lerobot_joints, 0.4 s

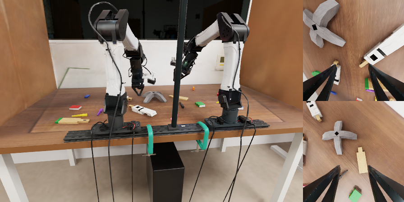R joints 14 97 73 -40 -15 -29, 385 -111 145, 35 36 -87, 72 -70 0, 63. L joints -20 89 59 -46 1 75, 295 138 102, 22 -10 -97, -97 8 -23, 73. Camera -597 174 378, 93 -11 -36, -12 -99 0
{"right_j1.pos": 14.2, "right_j2.pos": 97.1, "right_j3.pos": 72.9, "right_j4.pos": -39.7, "right_j5.pos": -14.7, "right_j6.pos": -28.7, "right_grip.pos": 63, "left_j1.pos": -20.2, "left_j2.pos": 89.0, "left_j3.pos": 59.0, "left_j4.pos": -46.2, "left_j5.pos": 0.7, "left_j6.pos": 75.5, "left_grip.pos": 73}

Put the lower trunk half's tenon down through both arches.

{"right_j1.pos": 14.2, "right_j2.pos": 97.1, "right_j3.pos": 72.9, "right_j4.pos": -39.7, "right_j5.pos": -14.7, "right_j6.pos": -28.7, "right_grip.pos": 63, "left_j1.pos": -26.5, "left_j2.pos": 85.6, "left_j3.pos": 55.2, "left_j4.pos": -51.5, "left_j5.pos": -7.3, "left_j6.pos": 89.1, "left_grip.pos": 74}
